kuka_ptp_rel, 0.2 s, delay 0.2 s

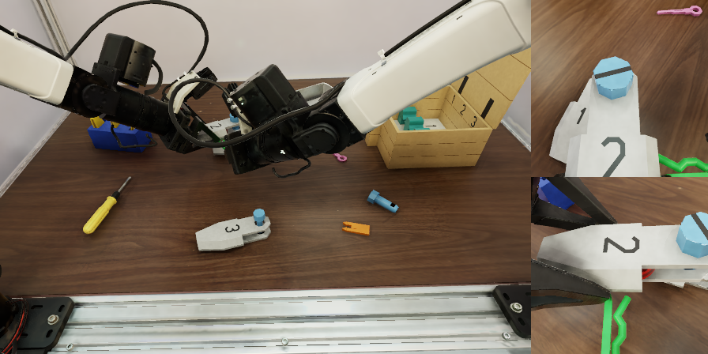R joints 66 117 74 6 19 26, 276 73 83, 61 54 -58, 57 -81 -15, 22. L joints -31 93 46 5 21 19, 328 131 93, 41 -67 -62, -86 -51 -2, 49. Camera -215 10 454, 75 1 -66, -1 -100 -3

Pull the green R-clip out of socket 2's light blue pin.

R: PTP_REL {A1 -0.15, A2 0.01, A3 -0.28, A4 -0.56, A5 0.94, A6 0.31}
R: GRIP(17.7)
L: PTP_REL {A1 -0.14, A2 -0.02, A3 -0.13, A4 0.08, A5 -0.12, A6 -0.07}
L: GRIP(5.4)
